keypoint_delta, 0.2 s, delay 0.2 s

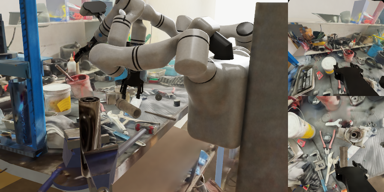R -49 352 1144, -12 99 -8, 83 14 54, 62. L -235 204 1165, -56 63 54, 66 -5 75, 62. Camera 429, 0 30 96, 100 0 0

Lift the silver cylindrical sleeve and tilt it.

R499526500495497497495502497 L500500500500499500500499500
